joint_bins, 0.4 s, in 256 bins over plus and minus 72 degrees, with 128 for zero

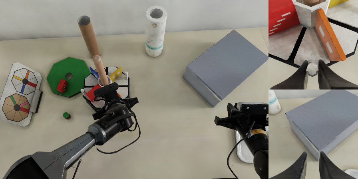R joints 0 48 -26 4 19 -1, 265 -306 211, 81 -3 -59, -6 -100 -3, 17. L joints -48 103 -65 36 49 -89, 326 98 119, 47 16 -87, 34 -94 1, 13. Camera 70 22 865, 39 0 -92, -5 -100 -2

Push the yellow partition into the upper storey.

128 128 128 128 128 128 43 128 128 127 128 128 128 68
